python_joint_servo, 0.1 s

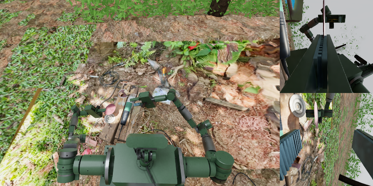R joints 152 -81 -132 -83 85 68 -122, 473 72 237, 7 90 -42, 3 42 91, 62. L joints -118 -75 91 -36 -123 115 16, 485 314 81, -8 -90 43, 3 43 90, 1. Camera -158 40 1267, 57 -1 -82, 1 -100 2
right.servo_j([2.650, -1.416, -2.298, -1.457, 1.483, 1.181, -2.127])
right.gripper.move(0.062)
left.servo_j([-2.068, -1.306, 1.584, -0.634, -2.145, 2.008, 0.283])
left.gripper.move(0.001)

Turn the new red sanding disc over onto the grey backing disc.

right.servo_j([2.658, -1.347, -2.213, -1.525, 1.523, 1.271, -2.095])
right.gripper.move(0.070)
left.gripper.move(0.000)
